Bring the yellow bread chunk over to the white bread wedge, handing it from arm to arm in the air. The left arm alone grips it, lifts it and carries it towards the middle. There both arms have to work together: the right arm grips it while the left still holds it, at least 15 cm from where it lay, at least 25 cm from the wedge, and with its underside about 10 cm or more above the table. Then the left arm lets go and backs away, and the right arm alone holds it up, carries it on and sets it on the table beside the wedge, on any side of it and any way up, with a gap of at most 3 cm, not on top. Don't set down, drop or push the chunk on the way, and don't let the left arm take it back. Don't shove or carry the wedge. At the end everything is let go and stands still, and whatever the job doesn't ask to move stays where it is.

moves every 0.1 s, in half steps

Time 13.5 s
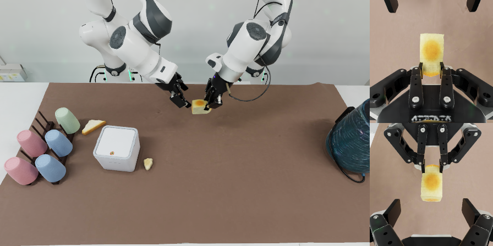C554 R510663397561579508512501401088e416583495 L526675399466594497488499599031e603584504

hold
hold
hold
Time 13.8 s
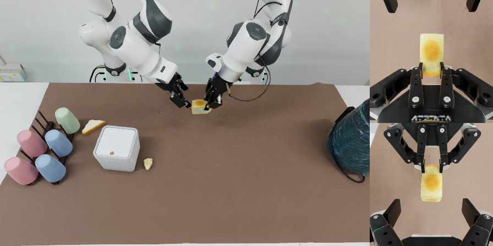C554 R510663397561579508512501401088e416583495 L526675399466594497488499599031e603584504

R506510502500500500485
R516522502500500500485
